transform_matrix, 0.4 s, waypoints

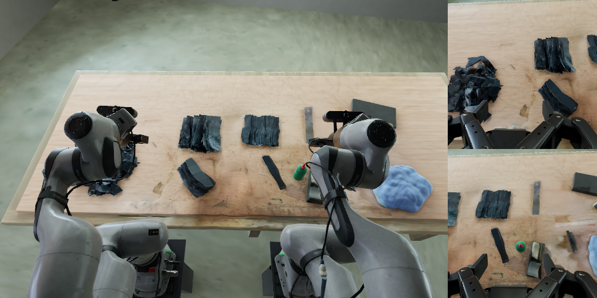R 348 -371 386, 49 0 -87, -2 -100 -1, 89. L 353 355 392, 48 1 -88, -4 -100 -3, 89. Camera -174 -15 1178, 53 2 -85, 2 -100 -1
right matrix: 0.874 -0.022 0.486 0.348 -0.026 -1.000 0.000 -0.371 0.486 -0.013 -0.874 0.386; gripper: 0.089
left matrix: 0.879 -0.040 0.476 0.353 -0.049 -0.999 0.005 0.355 0.475 -0.028 -0.879 0.392; gripper: 0.089

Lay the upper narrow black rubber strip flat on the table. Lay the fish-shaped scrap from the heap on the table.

right matrix: 0.902 0.022 0.432 0.358 0.019 -1.000 0.010 -0.355 0.432 -0.001 -0.902 0.350; gripper: 0.048
left matrix: 0.874 -0.199 0.444 0.352 -0.212 -0.977 -0.019 0.382 0.438 -0.078 -0.896 0.360; gripper: 0.047
